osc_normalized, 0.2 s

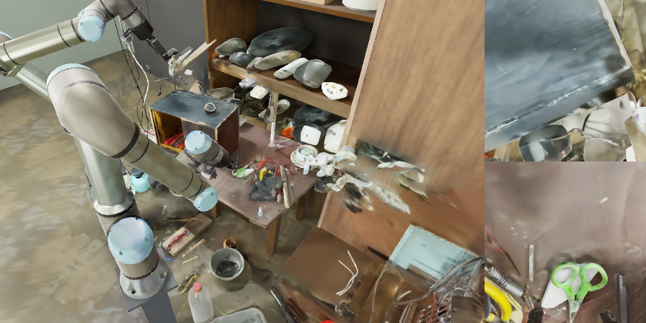R 449 -81 123, 55 28 -79, -45 89 0, 35. L 377 370 437, 49 1 -87, -3 100 -1, 88. Camera 3 -892 947, 40 64 -65, 86 -52 1

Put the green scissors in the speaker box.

[0.046, 0.025, -0.015, 0.000, 0.000, 0.000, 0.21, 0.000, 0.000, 0.000, 0.000, 0.000, 0.000, -1.00]
